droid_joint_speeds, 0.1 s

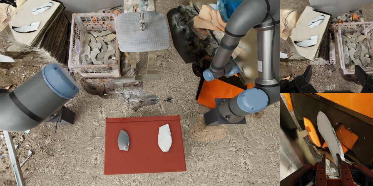R joints -66 -139 -142 14 57 -159, 437 -659 -457, 26 -48 -84, 5 87 -49, 24. L joints -44 -54 -111 -85 71 41, 371 615 111, 47 1 -89, 0 -100 -1, 88. Camera -257 13 656, 36 -1 -93, 1 -100 1

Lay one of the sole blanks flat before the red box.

[-0.02, -0.03, 0.02, 0.06, 0.01, -0.23, 0.73, 0.00, 0.00, 0.00, 0.00, 0.00, 0.00, 0.00]
